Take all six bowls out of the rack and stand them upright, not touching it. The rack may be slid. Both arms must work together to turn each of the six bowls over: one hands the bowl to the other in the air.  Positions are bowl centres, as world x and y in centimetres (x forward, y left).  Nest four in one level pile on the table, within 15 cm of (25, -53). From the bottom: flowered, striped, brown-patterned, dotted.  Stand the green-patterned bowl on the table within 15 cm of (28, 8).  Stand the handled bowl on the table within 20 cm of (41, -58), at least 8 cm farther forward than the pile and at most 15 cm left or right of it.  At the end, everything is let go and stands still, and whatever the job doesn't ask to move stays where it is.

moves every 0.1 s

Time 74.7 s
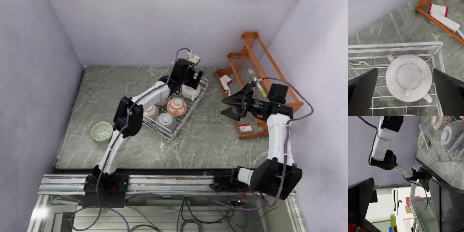C559 R560664362412518544523597507090 L538701433554540574581501441089

L509529502497503501486
L508530502497502502492
L508524501498502501494
L507511501
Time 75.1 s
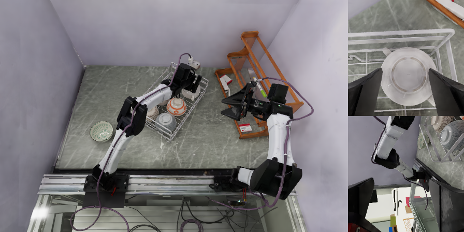C559 R560664362412518544523597507090 L539714433552547571580501441076

L506505501500502499500
L505501501
L504503502
L504505501500502499500
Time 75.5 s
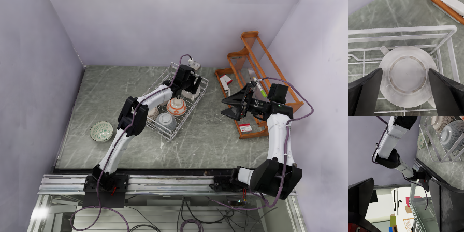C559 R560664362412518544523597507090 L539715434552547571580501441076

L504508500
L503510500
L503510500499502500500
L502511499
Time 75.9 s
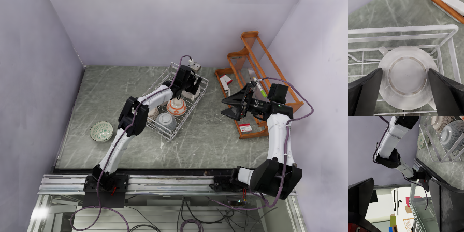C559 R560664362412518544523597507090 L540716434553547571580501440076

L502510499
L501510499
L501510498
L500510498
L501510498
L501510498
L501510498
L501510498
L501510498
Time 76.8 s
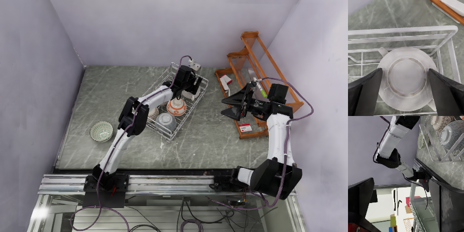C559 R560664362412518544523597507090 L540716434553546571580500440076

L500510498
L499510498
L499509498
L498509498
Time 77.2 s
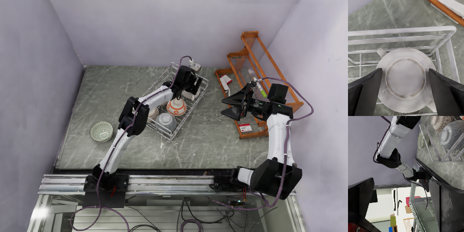C559 R560664362412518544523597507090 L541717434554545571579500439076

L498509498498500502500
L497509498498500502500
L497508498498500502500
L497508498498500502500
L497509498498500502500
L497508498498500502500
L497508498498500502500
L497509498498500502500
L497509498498500502500
L497508498498500502500
L497509498498500502500
L498508498498500502500
L497509498498500502460
L497509498498500502460
L497510497497500502460
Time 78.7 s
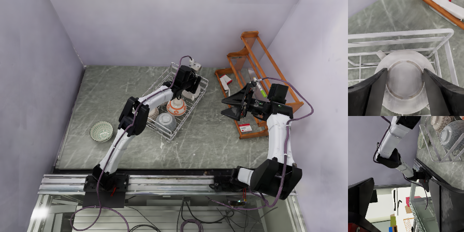C559 R560664362412518544523597507090 L541716434555544571579500439059

L496512497496500503460
L496512497496500503460
L496512497496499503460
L493498495498499502490
L490485494500499500490
L488469492502500498490
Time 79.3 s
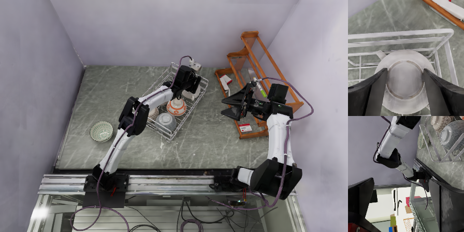C559 R560664362412518544523597507090 L541716434555544571579500439059

L485454490504500497490
L487455490504500497490
L491455493504500497490
L494455496505500496490
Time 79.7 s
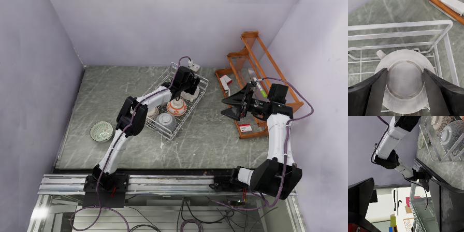C559 R560664362412518544523597507090 L539716432555546570579500439059

L495455498505500496490
L495455498505500496490
L495455498505500496490
L495455498505500496490
L495455498505500496490
L496455498506500496490
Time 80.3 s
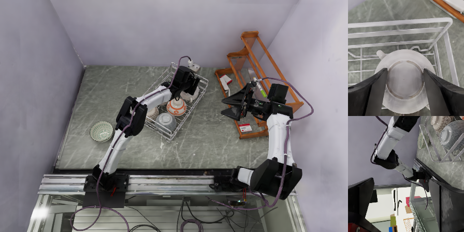C559 R560664362412518544523597507090 L538715431554547569579500439059

L497457501507500495490
L499460503507500494490
L500467504507500495490
L500474504506500495490
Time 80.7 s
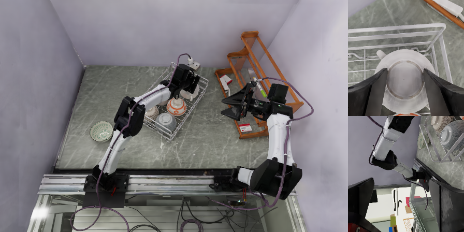C559 R560664362412518544523597507090 L538711430555546570579500438059

L500476504505500496490
L500475505506499495490
L501473505506499495490
L501472506506499495490
L501472506506499495490
L501472506506499495490
L501472506507499495490
L501472506507499495490
L501472506507499495490
L501472506507499495490
L501472506506499495490
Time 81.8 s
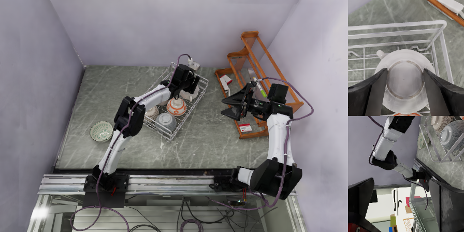C559 R560664362412518544523597507090 L538712430555547569579500438059

L501472506506499495490
L501474506506499495490
L501474506506499495490
L500472505506499495490
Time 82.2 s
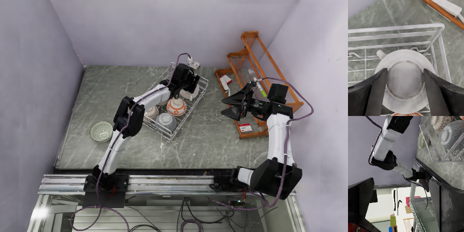C559 R560664362412518544523597507090 L538710430555546570579500438059

L498460503508499494490
L496446501510499492490
L494435498511499490490
L493430497512499489490
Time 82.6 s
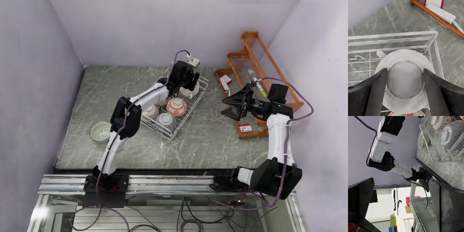C559 R560664362412518544523597507090 L537703429556543571579500438059

L494435498512499489490
L491443494509498486490
L488453490506498483490
L484467483501496478490
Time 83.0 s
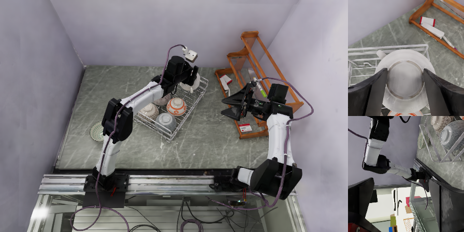C559 R560664362412518544523597507090 L534686424559531575579497439059

L482473479498496473490
L482475477496495469490
L484474477496495466490
L485472477496494464490
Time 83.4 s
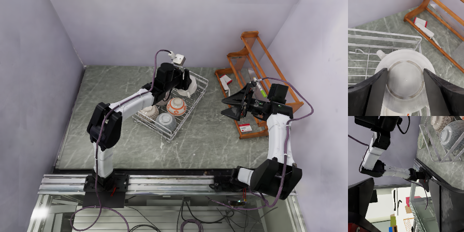C559 R560664362412518544523597507090 L526685415560526576580476445059

L486471477496494463490
L485471476496494462490
L484472477496494462490
L483473477496494462490
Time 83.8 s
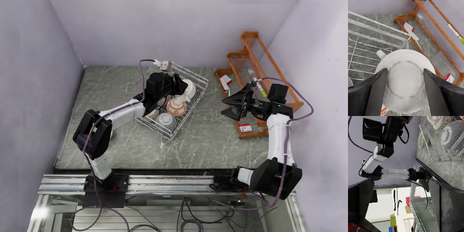C559 R560664362412518544523597507090 L520683405561516578573451453059

L482474477496494462490
R497500502500500501500 L481474478496494463490
R494499503500500502500 L480474477495494463490
R480497509501500505488 L480474478495493463490
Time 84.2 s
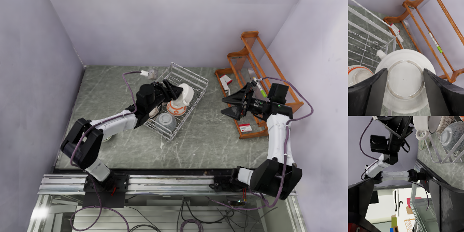C559 R560664363412517544521598506089 L515680395560506579559429461059

R468496513501500507488 L479475478495492463490
R470494512502500506491 L485478487497493470490
R471487520503503506485 L488481488497494473490
R471484526504505507485 L489482489497495474490
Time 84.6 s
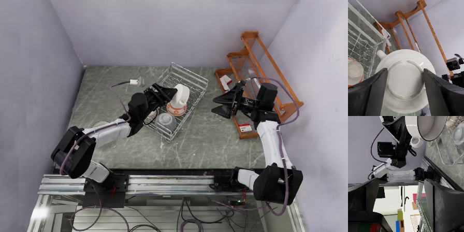C559 R549664364408511539514599506070 L508677390555498584544416469059

R466488528503506509489 L488486485496496475490
R460490527502505510488 L488487482495496474490
R463490528501507510488 L489486482496496474490
R468488527502508509492 L490487485496496475490
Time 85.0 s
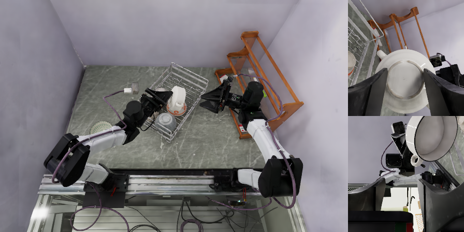C559 R537662368407504535506600505054 L504676383551494586530408475059

R476489522503508507500 L492489489497497479490
R481491519503509506500 L493490492497497481490
R484493516503508504500 L493491493498497483490
R485495514503508503500 L494492493498497484490
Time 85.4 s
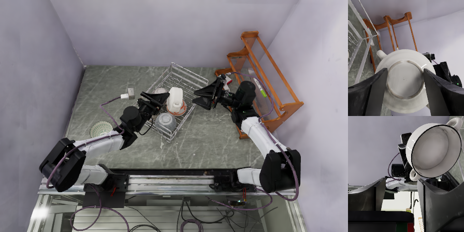C559 R531661371407500537502600505053 L502674380548491587520404479059

R487496513502507503500 L495493494498498485490
R489496512503507503500 L496493496498498487490
R491495512503507502500 L497494497498498488490
R493495511503507502500 L498495498499499489490
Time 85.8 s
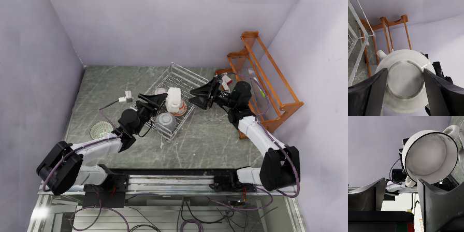C559 R527661372407499537501600505053 L500673378546489588513403481059

R493495510503506502500 L498497496499499489490
R492495510503506502500 L498498495498499489490
R493495509503506502500 L499498496498499490490
R495494509503506501500 L500495498499499491490
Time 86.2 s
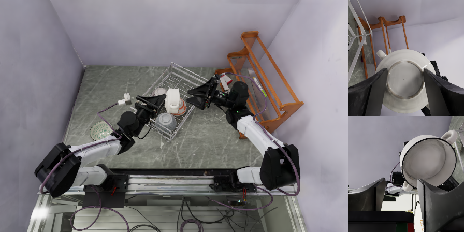C559 R524662372407499538501600504053 L499673376545488589508402482059

R498493509504506501500 L500496501500499492490
R500493509504506501500 L501499502499499493490
R500493508504505501500 L502500502499499494490
R499493508504505501500 L502500502499500494490
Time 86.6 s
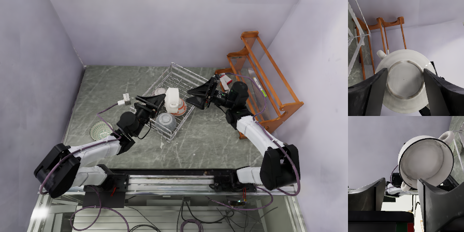C559 R524662373408499538501600504053 L499672376544487589507402482059

R499493508504505501500 L502500502500500495490
R499493508504505501500 L502500502500500495490
R499493508504505501500 L502500502500500495490
R499493508504505501500 L502500502500500495490
R500493507504505501500 L502500502500500495490
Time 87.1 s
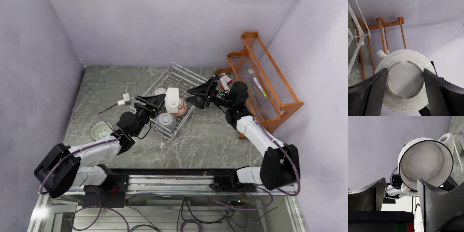C559 R524662373408499540501600504053 L499672376544487589507402482059

R500494505503503501500 L503500501500500495490
R500495504503502501500 L503501502499500495490
R500495502 L503503502499500497490
R500496501 L503504502
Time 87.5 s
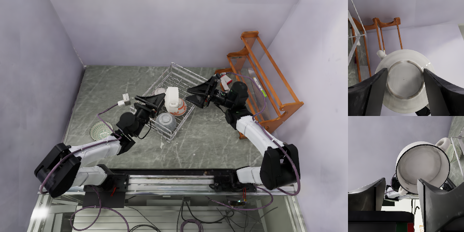C559 R524661374409498542501600506053 L498671376543485589503402482059

R500496501 L503505502
R500496500 L503506503
R500496500 L503506503
R500497500 L503506502
R500497500 L503506503
R500497500 L503506502
R500497500 L503506502
R500497500 L503506502
R500497500 L503506502
R500497500 L503506502
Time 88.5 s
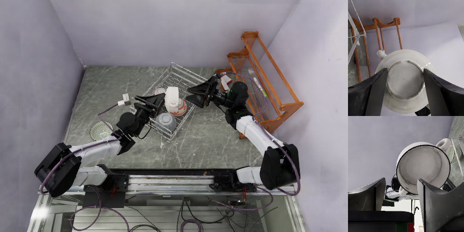C559 R524661375409498542500600506053 L498671376543484589503402481059

R500498500 L502506502
R500498500 L501504502
R500498500
R500498500
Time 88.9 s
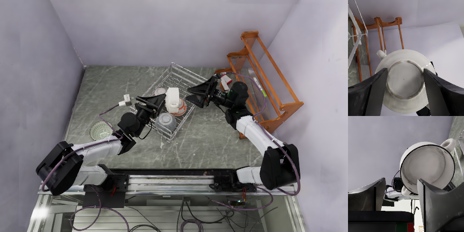C559 R524661375409497542500600507053 L499672376543486589503401483059

R500498500
hold
hold
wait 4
R497500500500500500495
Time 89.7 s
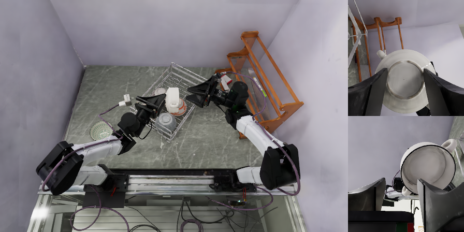C559 R524660375409497542500600507053 L499672377543486589502401483059

R495499499500500500495
R485499499500498501492 L500500500
R477499499500497501500
R470500499499497502493
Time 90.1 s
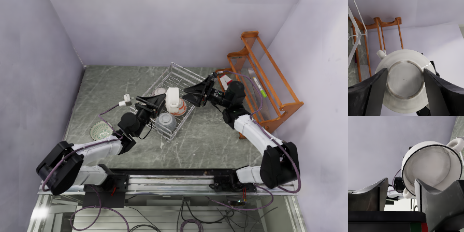C559 R519659374408496539499600508044 L499672377543486589502402483059

R468500500498497502500
R477499501
R486498503
R495498504
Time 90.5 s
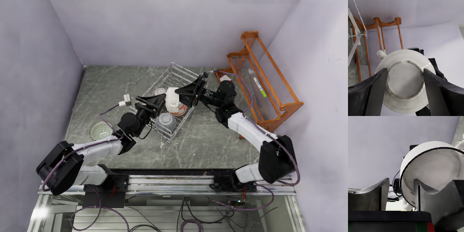C559 R511660373407496536498600507041 L499672377543485589502402483059

R499499504
R500500503499501501460
R500501502499500501460
R500501502499500501473
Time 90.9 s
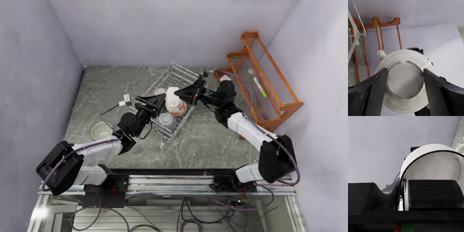C559 R511659374407495537498600508005 L499672376543485589501402483059

R500502501 L500503500
R500502501 L500503500
R500502501 L500503500
R500503501 L500503500500500502521
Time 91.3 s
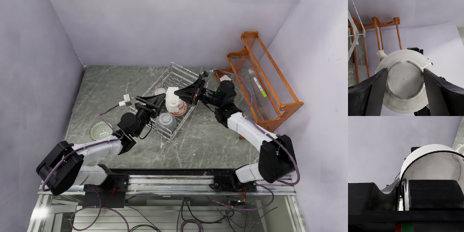C559 R511659374407494537498600509005 L499672376543485589501402483059

R500503501 L500503500500500502521
R500503502 L500503500500500502520
R501501500 L501509501497500504500
L501510501497500504500
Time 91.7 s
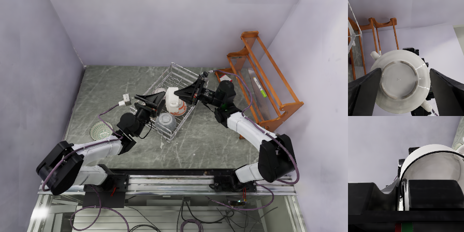C559 R511660374407495537498600508005 L499670376543482589499402481079

L501510501497500504500
L502510501497500504500
R504496500 L499510501497500504500
R506493500 L496510501497500504500
R515485501499500498496 L492511503498501508512
R524477501499500495496 L488513505498502511512
R535477503500500489496 L492515508499505519510
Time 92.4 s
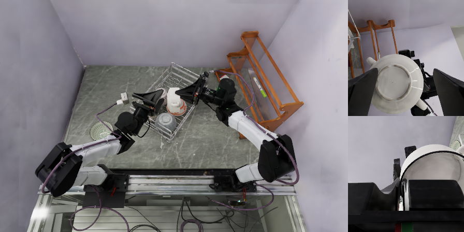C559 R514660376408501539502600502005 L496668377542480589499402478090

R543477503503500484496 L502523510498507526500
R546485499505499478496 L514530512497510533500
R545498496503498474496 L520530514497511536500
R544511494500497471496 L521531516497511537500
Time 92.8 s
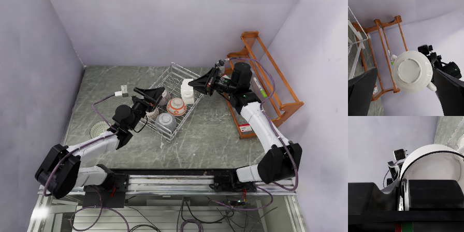C559 R527653381412516545521598506005 L497668381550485585516405473091

R544519493497496470496 L520537516496511538500
R543524495495496470496 L518540516495511539500
R544528496494496470496 L516540515496511539500
R545528495494497470496 L514539514496511539500
